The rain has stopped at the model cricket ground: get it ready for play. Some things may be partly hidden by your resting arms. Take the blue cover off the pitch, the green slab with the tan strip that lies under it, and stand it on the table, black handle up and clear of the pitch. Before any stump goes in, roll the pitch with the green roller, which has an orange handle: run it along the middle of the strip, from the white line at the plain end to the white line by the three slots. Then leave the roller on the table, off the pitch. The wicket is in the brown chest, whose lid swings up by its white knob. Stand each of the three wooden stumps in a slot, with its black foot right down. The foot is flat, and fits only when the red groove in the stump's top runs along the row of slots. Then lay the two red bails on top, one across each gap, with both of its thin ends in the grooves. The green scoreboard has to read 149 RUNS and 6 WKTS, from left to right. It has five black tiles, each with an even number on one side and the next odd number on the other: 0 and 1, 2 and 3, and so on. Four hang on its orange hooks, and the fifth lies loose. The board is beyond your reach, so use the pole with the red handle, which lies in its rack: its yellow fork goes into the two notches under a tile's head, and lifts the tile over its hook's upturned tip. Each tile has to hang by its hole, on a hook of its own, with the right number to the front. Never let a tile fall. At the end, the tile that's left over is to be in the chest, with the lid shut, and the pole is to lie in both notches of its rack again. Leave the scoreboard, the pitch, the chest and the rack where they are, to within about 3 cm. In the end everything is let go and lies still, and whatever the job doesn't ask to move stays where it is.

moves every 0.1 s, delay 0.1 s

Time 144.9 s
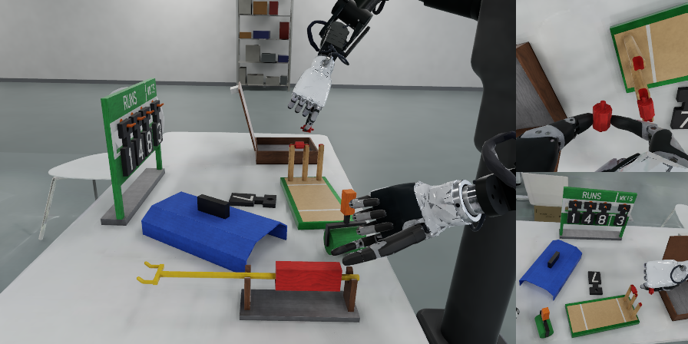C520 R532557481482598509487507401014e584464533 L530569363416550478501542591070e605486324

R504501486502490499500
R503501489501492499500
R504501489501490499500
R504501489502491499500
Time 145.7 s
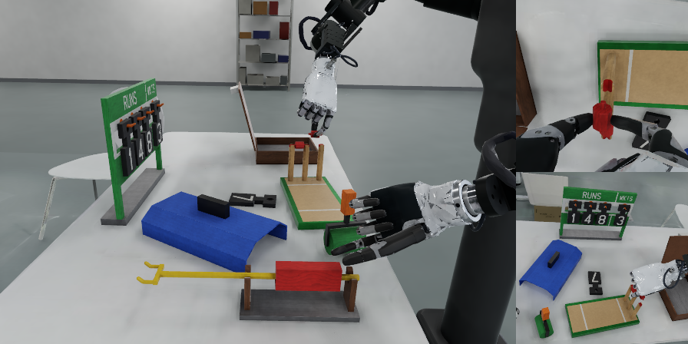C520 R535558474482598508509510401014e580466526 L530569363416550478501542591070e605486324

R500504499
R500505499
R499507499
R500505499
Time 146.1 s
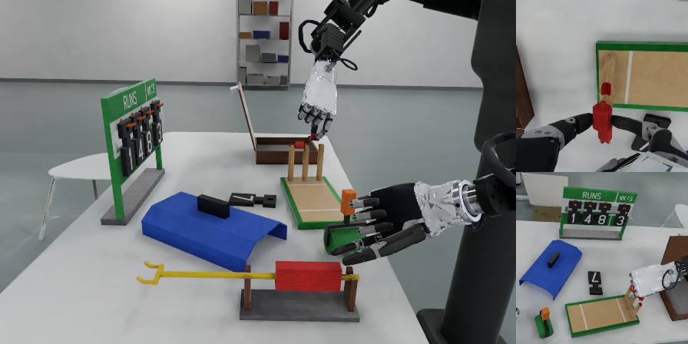C520 R535560473482598508509510401014e580467526 L530569363416550478501542591070e605486324

R500502499
Re499497496
hold
R499499499
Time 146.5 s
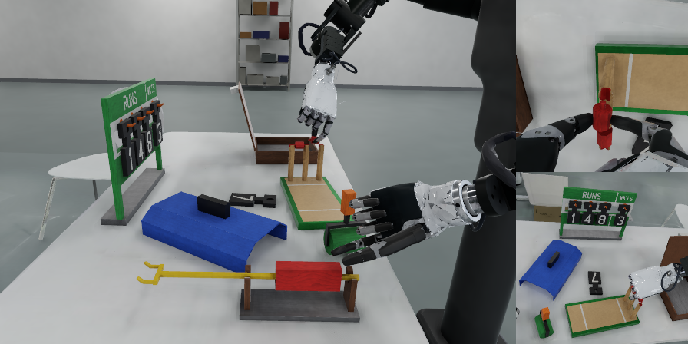C520 R535561473483598508509510401014e579467525 L530569363416550478501542591070e605486324

hold
hold
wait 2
R500501500501499499500
R499502499
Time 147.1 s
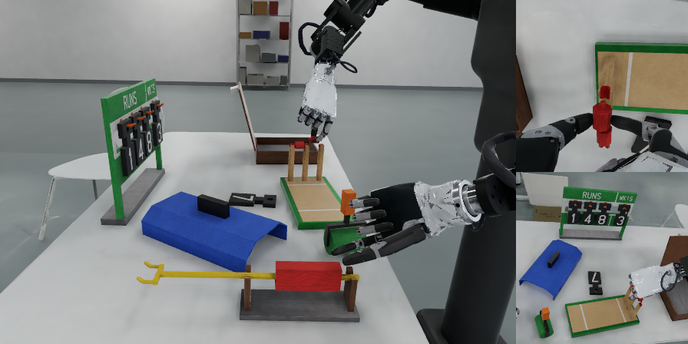C520 R535561473483598509510511401014e579467524 L530569363416550478501542591070e605486324

R499502499500499499500
R501503500
R501504500
R501504499
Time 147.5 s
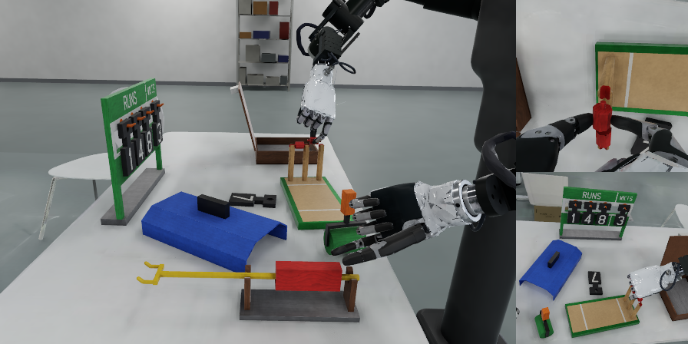C520 R535562473484598509510510401014e578468524 L530569363416550478501542591070e605486324

R500504500
R500503500
hold
hold
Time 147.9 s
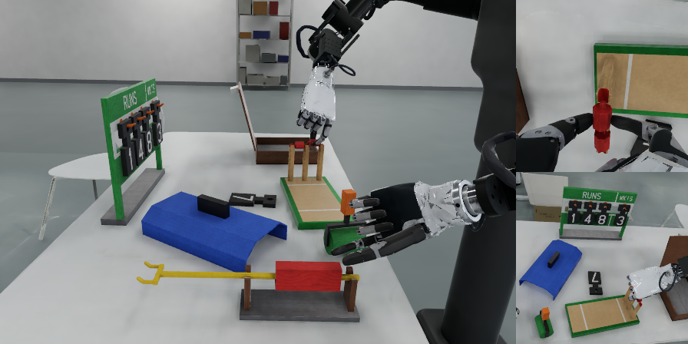C520 R535563473484598508510510401014e578469523 L530569363416550478501542591070e605486324

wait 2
R501502500
R501503500
R500502500
R500502500
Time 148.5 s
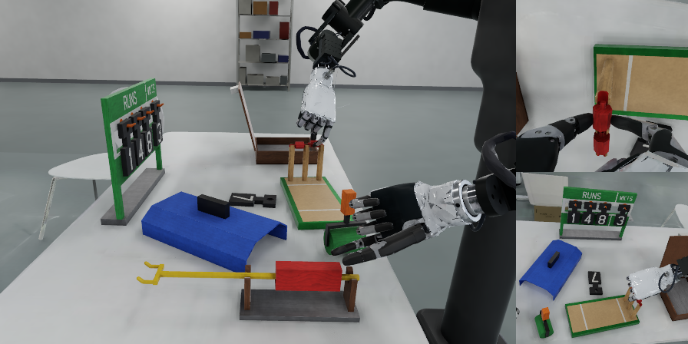C520 R535563473484598509511510401014e578469523 L530569363416550478501542591070e605486324

R500502500
hold
hold
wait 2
R500500500500500500518
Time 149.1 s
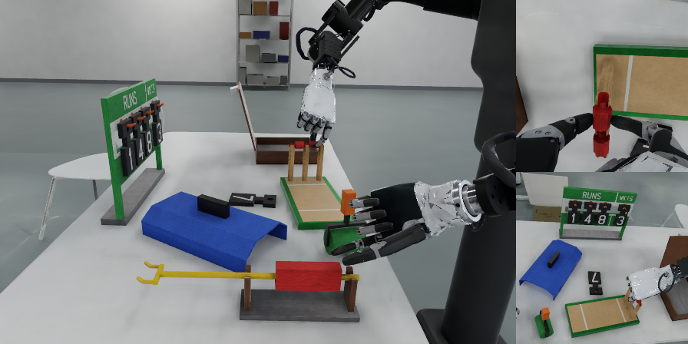C520 R535564473484598509511510401015e578470523 L530569363416550478501542591070e605486324

R500500501500500500518
R500500501500500500508
hold
hold
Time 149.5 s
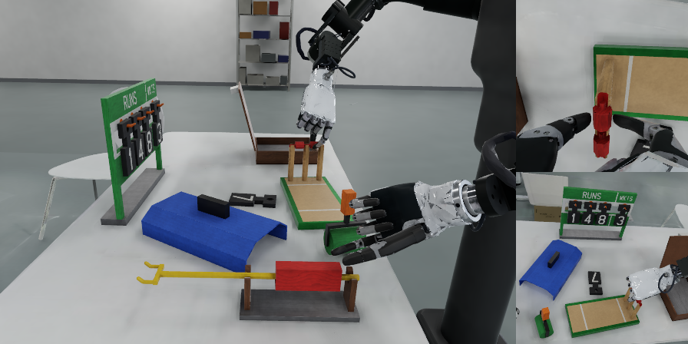C520 R535564473484598509511510401020e578469523 L530569363416550478501542591070e605486324

hold
R499487501500500500540
R498474501501501501540
R487473508501505508539
R478478515501508514525
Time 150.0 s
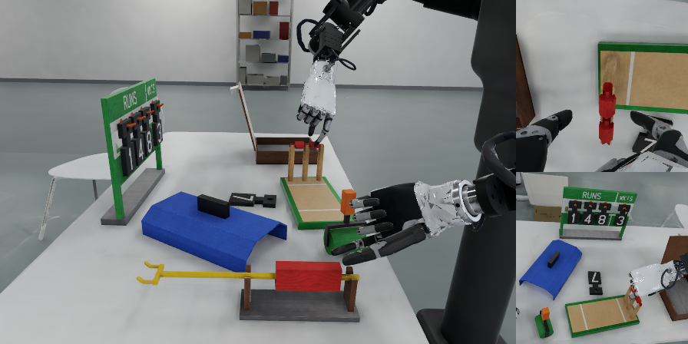C520 R533557474479597510507512401068e580465525 L530569363416550478501542591070e605486324

R485487513501506509512
R484487512500506509500
R478485516501508514500
R486489512501506509500
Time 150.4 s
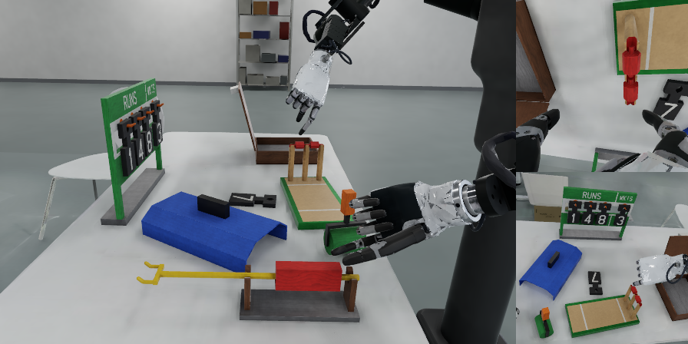C520 R524551481464592515494513401077e583461529 L530569363416550478501542591070e605486324

R486488511500506509500
R478485516501509513500
R486490512501506509500
R486489511501505509500
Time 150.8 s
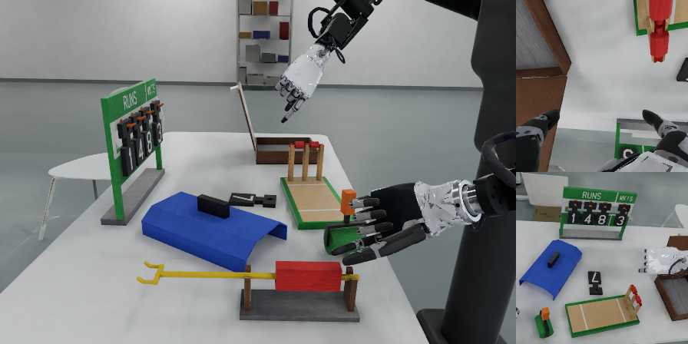C520 R518547486453586519483513402077e586459531 L530569363416550478501542591070e605486324

R479486516501508513500
R485489512501506509500
R487491512501506509500
R479486516501508514500
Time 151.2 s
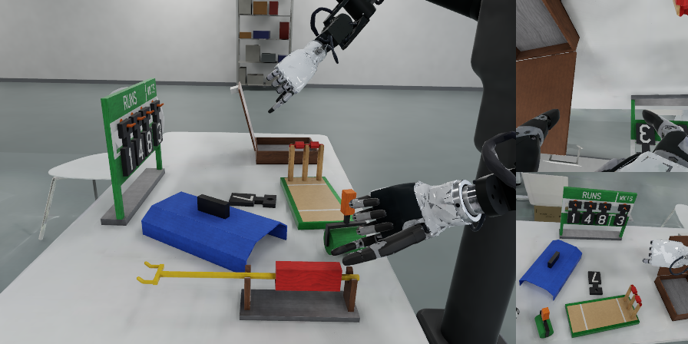C520 R510541492442577526471510405077e587459532 L530569363416550478501542591070e605486324

R487492511500506508500
R489493509501505507500
R484490512501506510500
R486491510501506509500
